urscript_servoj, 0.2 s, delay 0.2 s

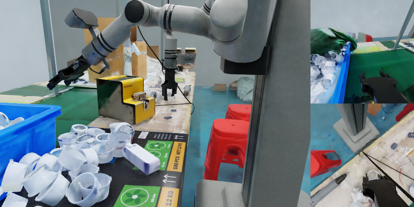R joints 29 98 -130 -96 -137 -87 91, 244 -191 24, 0 1 -100, 59 81 0, 44. L joints -13 -115 90 90 161 44 -182, 521 247 155, 81 -10 -58, -13 -99 -1, 63. Camera 105 845 274, 19 -95 -26, -98 -20 0
servoj([0.5006, 1.7124, -2.2610, -1.6745, -2.3961, -1.5103, 1.5901]) # right
rq_move(77) # right
servoj([-0.2293, -2.0071, 1.5680, 1.5655, 2.8173, 0.7671, -3.1825]) # left
rq_move(0) # left

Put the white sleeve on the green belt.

servoj([0.5062, 1.6888, -2.2329, -1.7230, -2.3652, -1.5500, 1.6006]) # right
rq_move(120) # right
servoj([-0.1833, -1.9943, 1.5802, 1.6147, 2.7519, 0.7690, -3.1768]) # left
